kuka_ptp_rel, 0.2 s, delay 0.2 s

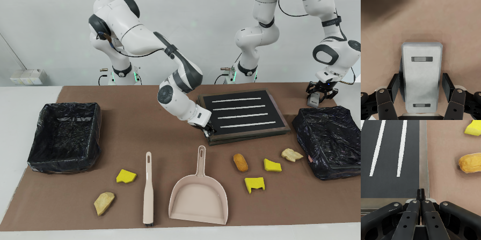R joints 15 33 23 -93 31 139 -84, 563 109 94, -8 61 -79, 99 12 0, 1. L joints 6 -7 36 -148 5 142 70, 302 723 16, -1 -1 -100, -46 -89 1, 67. Camera 1092 -55 889, -60 1 -80, 2 100 0

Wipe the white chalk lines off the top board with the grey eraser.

R: GRIP(0.2)
L: PTP_REL {A1 0.13, A2 0.03, A3 -0.15, A4 0.03, A5 -0.09, A6 -0.05, A7 0.04}
L: GRIP(66.0)
